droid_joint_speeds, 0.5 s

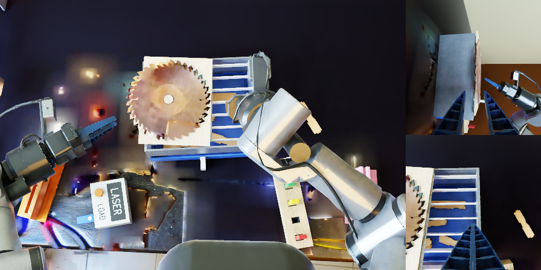R joints -44 -31 40 -100 157 -85 139, 468 -101 136, 47 4 -88, 8 -100 0, 0. L joints -22 26 15 -38 -68 -81 -58, 421 214 112, 56 -82 -13, 5 -13 99, 29. Camera 134 2 1142, 25 1 -97, 2 -100 0

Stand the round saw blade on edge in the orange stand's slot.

[0.00, 0.00, 0.00, 0.00, 0.00, 0.00, 0.00, 1.00, -0.09, -0.02, 0.00, 0.17, 0.01, -0.02, 0.05, 0.72]
